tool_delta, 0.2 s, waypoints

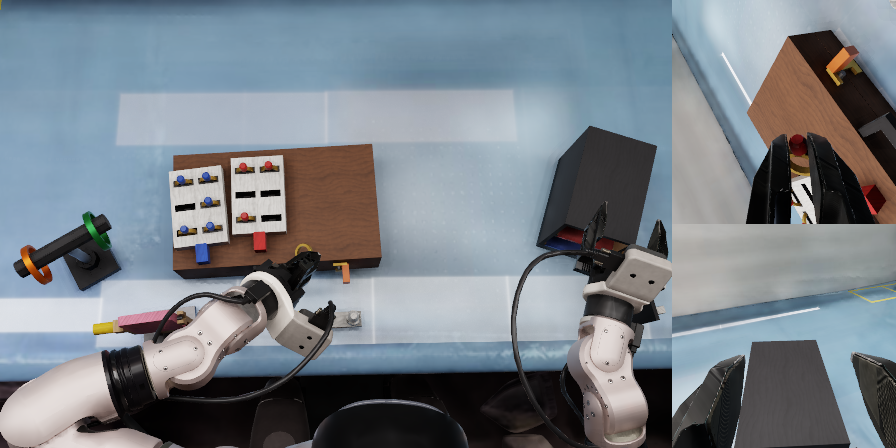R 346 724 205, 36 9 93, 93 -1 -36, 60. L -33 797 169, 49 68 55, -48 73 -49, 11. Camera 940, 0 96 27, 100 0 0

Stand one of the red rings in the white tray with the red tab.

R500500500500500500501 L491492497511495485494
